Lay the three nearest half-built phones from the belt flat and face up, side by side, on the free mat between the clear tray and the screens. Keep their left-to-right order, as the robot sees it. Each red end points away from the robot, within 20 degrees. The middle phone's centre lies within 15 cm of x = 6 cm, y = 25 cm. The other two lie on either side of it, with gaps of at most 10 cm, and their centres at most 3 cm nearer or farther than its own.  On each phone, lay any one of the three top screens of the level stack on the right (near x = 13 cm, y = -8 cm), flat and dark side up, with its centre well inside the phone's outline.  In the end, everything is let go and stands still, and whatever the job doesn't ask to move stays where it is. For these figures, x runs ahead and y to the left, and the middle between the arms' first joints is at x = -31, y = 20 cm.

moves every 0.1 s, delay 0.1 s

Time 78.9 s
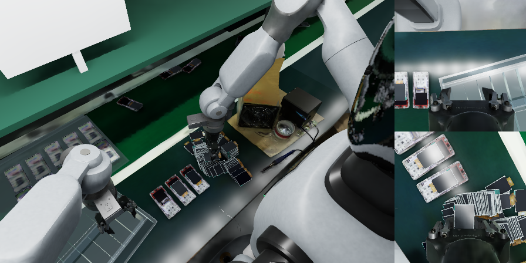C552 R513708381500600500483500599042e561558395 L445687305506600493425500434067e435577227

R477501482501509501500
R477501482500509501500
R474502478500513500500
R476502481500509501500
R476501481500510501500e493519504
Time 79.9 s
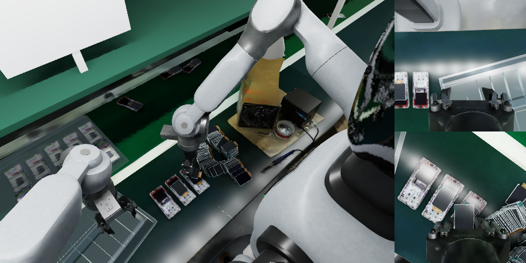C552 R492709363501600501526499597042e548570392 L445687305506600493425500434067e435577227

R478502478498511501500
R472502477499515501500
R477501479499511501500e508565514
R478503475497513501500
R472502477499516501500
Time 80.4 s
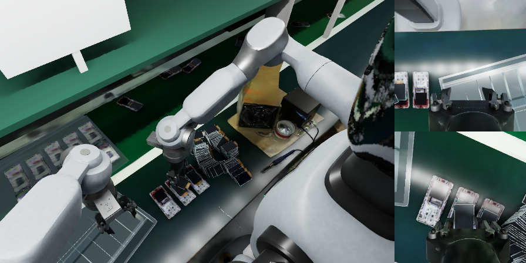C552 R482710354501600501545498589042e549593397 L445687305506600493425500434067e435577227

R479503477498511501500e496548492
R482507479498511501500
R481509483499514500500
R484509484499511500500e492534484
R490511490500508500500e501540488
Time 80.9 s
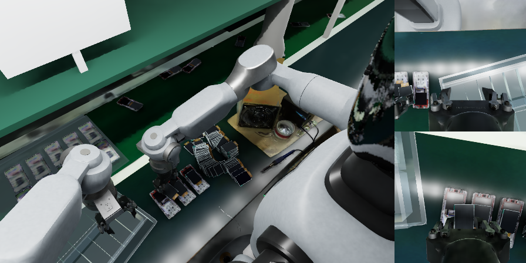C552 R472712345500600501564499577042e546610392 L445687305506600493425500434067e435577227

R495515491499507500500
R496514493499505500500
R496510495499504500500e502521493
R497509497500504500500e504522493
R499508495499503500500
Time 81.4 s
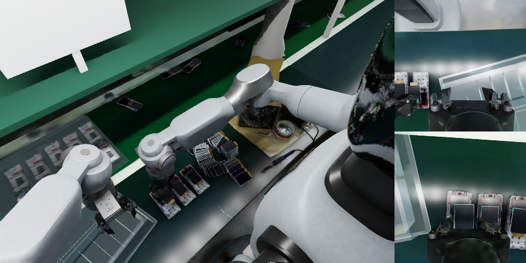C552 R470718343500600501571499571042e546623388 L445687305506600493425500434067e435577227

R498507497499502500500
R497506497500503500500
R497506497
R498505496500502500500e502513495
R499504498e503511496
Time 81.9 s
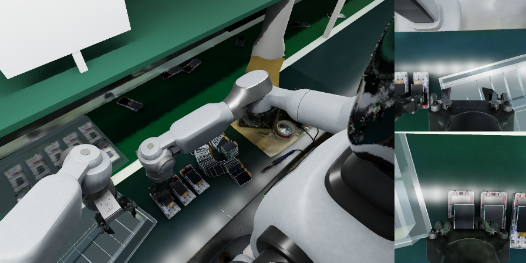C552 R469721342500600501573499568042e546627387 L445687305506600493425500434067e435577227

R500502497
hold
hold
R499501499499500500514
R500502499500500500510
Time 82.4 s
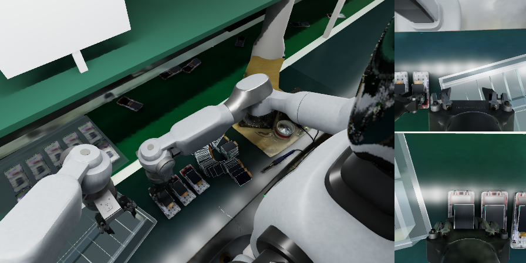C552 R469721342500600501574499568043e547629386 L445687305506600493425500434067e435577227

R500501499500500500507
hold
R502487499501500501500
R504475499502500502500
R510466500506500506500
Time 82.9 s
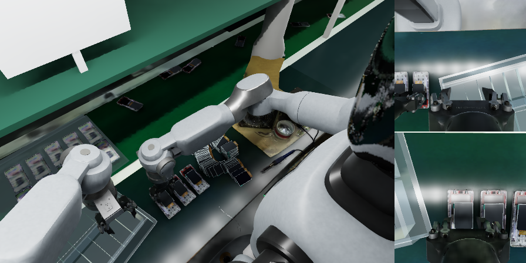C552 R470719342500600501574499567051e548628387 L445687305506600493425500434067e435577227

R518465501510500509500
R524467498511498510500
R525468498511498511500
R525469498511498510500e506468516
R525469498511498510500e499461513
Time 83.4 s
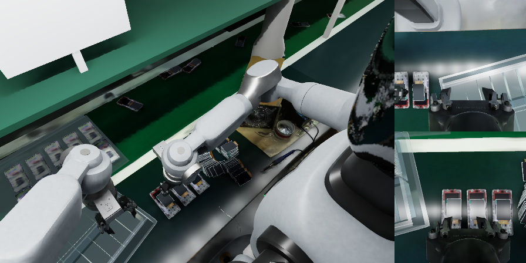C552 R479703343484597519575500566051e553621394 L445687305506600493425500434067e435577227

R514480500507498506500
R507494500502498501500
R502500502
R501500502
hold
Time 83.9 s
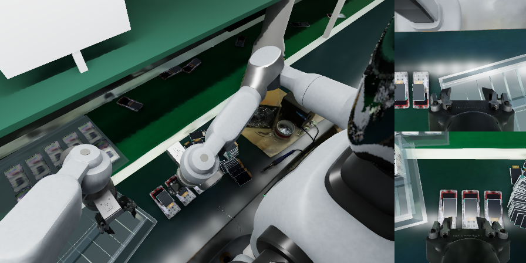C552 R483697342477594525574500567051e553613397 L445687305506600493425500434067e435577227

hold
hold
hold
hold
hold
